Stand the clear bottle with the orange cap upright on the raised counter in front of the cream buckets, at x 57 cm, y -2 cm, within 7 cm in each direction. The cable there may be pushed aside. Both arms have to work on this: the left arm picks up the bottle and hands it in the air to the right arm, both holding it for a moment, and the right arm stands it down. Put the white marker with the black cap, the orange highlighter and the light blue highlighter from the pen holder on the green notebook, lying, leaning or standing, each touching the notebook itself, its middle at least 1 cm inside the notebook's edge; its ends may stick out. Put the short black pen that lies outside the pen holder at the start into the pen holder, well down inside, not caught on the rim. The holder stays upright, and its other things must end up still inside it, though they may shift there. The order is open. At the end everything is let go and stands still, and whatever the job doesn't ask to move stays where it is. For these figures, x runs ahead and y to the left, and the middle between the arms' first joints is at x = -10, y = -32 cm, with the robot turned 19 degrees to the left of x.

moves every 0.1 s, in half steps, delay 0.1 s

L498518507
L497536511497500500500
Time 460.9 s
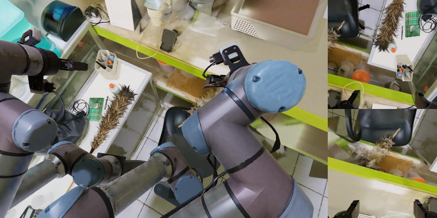C572 R544627313511588546402501520087 L410629336509588547402500518088

L493574525493500501500
L490606533490498501500
L485640546487498504500
L483664553486498502500
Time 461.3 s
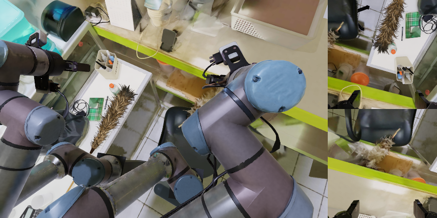C572 R544627313511588546402501520087 L409638339508589544402500518088

L480682558484498503500
L478690560483498502500
L478696560483498502463
L477698561483498502463
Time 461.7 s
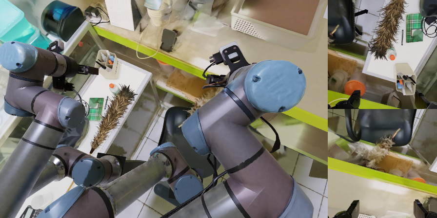C572 R544627313511588546402501520087 L407657346507592539401500517088

L477698561483498502463
L477698561484498503490
L477698561484498503470
L478698560484498503487
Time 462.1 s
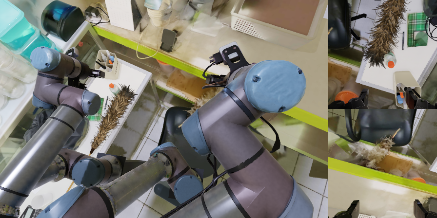C572 R544627313511588546402501520087 L404683355505595532401500516050

L478698560483498502500
L478698560483498502500
L480686553484498503500
L482674549486498502500
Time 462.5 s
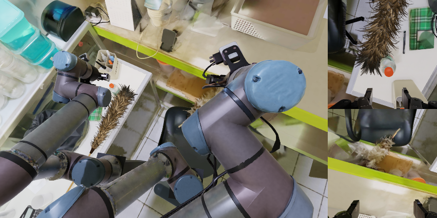C572 R544627313511588546402501520087 L402707362504597525401500515051

L487642533489498502500
L492612524493498501500
L496572514
L500544508
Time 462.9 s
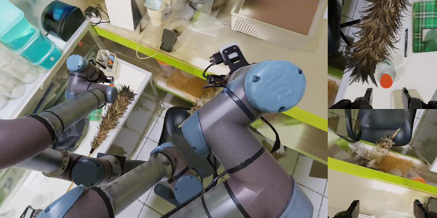C572 R544627313511588546402501520087 L400722366503598521401500514051

L498524504
L499512501
L500506500
hold
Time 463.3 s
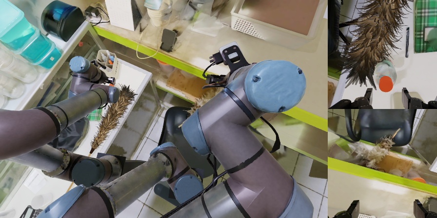C572 R544627313511588546402501520087 L400726367503598520401500514051

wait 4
L501514499
L503528497
L503540497
L501548499
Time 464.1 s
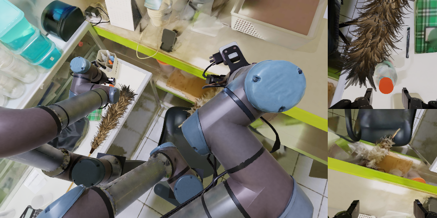C572 R544627313511588546402501520087 L401728366503598520401500514051

L501546499
L500544500
L500530500
L500520500
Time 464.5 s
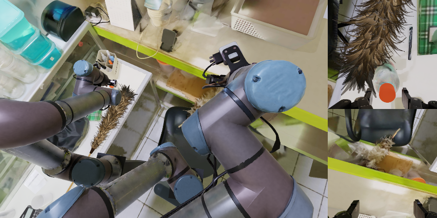C572 R544627313511588546402501520087 L401733366503598520401500514051

L500510500500500500460
L500504500500500500460
L500500500500500500460
hold
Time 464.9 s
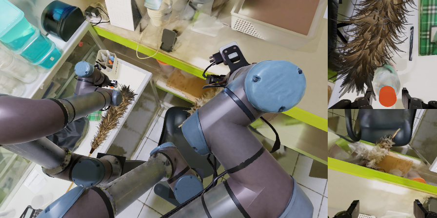C572 R544627313511588546402501520087 L401735366503598520401500514044

L500498500500500500460
L500498500500500500473
L500498500500500500473
L500498500500500500473
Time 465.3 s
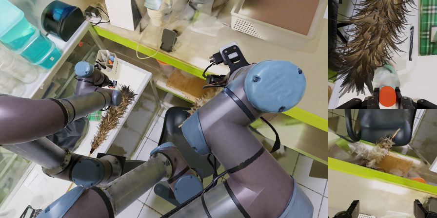C572 R544627313511588546402501520087 L401735366503598520401500514028

L500480500
L500462500
L508424503
L517392507
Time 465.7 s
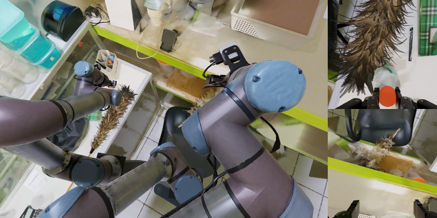C572 R544627313511588546402501520087 L401732366503598520401500514028

L545364511
L569346516
R485506508503498500500 L588338520
R469512517507498499500 L601332522
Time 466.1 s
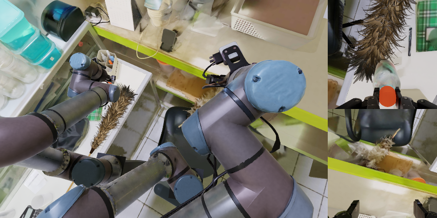C572 R544627313511588546402501520087 L406716367503598520401500514028

R437524532516494499500 L608330524
R411536545523492498500 L612328523
R381546559530488500500 L613328524
R360556569534486499500 L615328523
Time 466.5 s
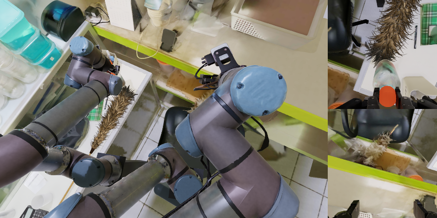C572 R537630317510585552402500518087 L419696370503598520401500514028

R345562575538484498500 L615328523
R336564581541484498500 L615328523
R330566580541484498500 L613328524
R329566582543484499500 L613328524
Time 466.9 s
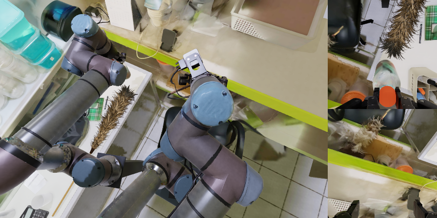C572 R519637327507575566401499511087 L433676373503598520401500514027

R326566581543484499500 L606340523
R326568581543484499500 L599352521
R324568580543484499500 L580388517
R323568579543484499500 L560418513
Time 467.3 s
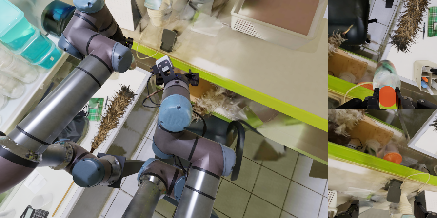C572 R498645337503562578400499505087 L446657376503598520401500514027

R325568577541484501500 L541450509
R325568577541484501500 L524472505
R325566577541484501500 L512486505
R326566579540484499500 L507494505
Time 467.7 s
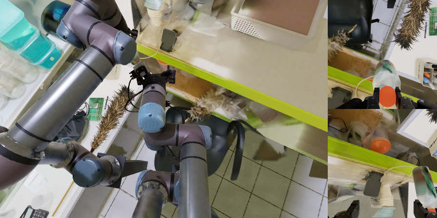C572 R478653348498548588400499498087 L450651376503598520401500514027

R342560575533488500500 L503496503
R356554576524490500500 L503498503
R385542563516494499500
R411532553508496500500
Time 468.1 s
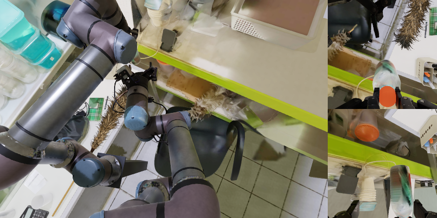C572 R459660357493536593400500492087 L451651377503598520401500514027

R441522537
R465512521
R481506512
R491502505
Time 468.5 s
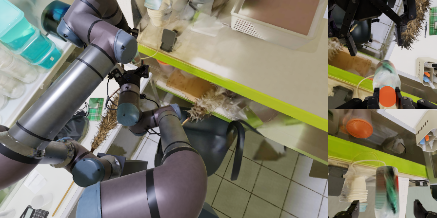C572 R453663361492535593400500492087 L451651377503598520401500514027

R496500504
R499500501
hold
hold
